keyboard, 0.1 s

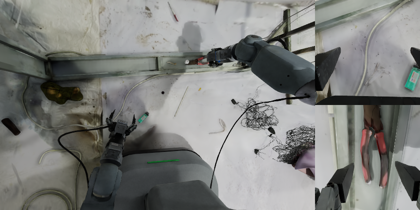R 457 780 252, -2 99 15, -18 -15 97, 59. L -40 678 -57, 17 71 69, 96 4 -28, 91. Camera 859, 18 98 -3, 98 -18 0

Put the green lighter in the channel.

R> d22 r15 s11 z9 L> d14 f15 s6 k4 e5 j2 x16
